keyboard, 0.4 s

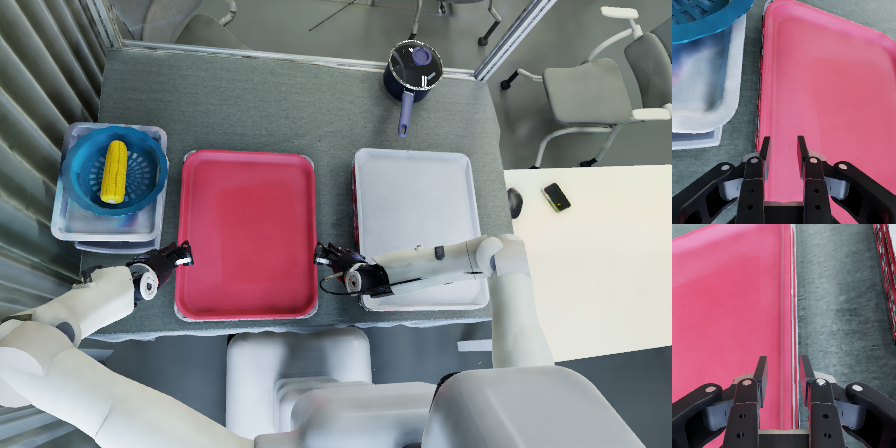R 178 1037 257, -31 77 56, 94 34 4, 29. L -166 1036 242, 25 77 59, 94 -34 4, 29. Camera 1140, 19 94 29, 98 -19 0

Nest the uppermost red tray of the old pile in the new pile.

R> a5 f14 L> a5 f14 s1
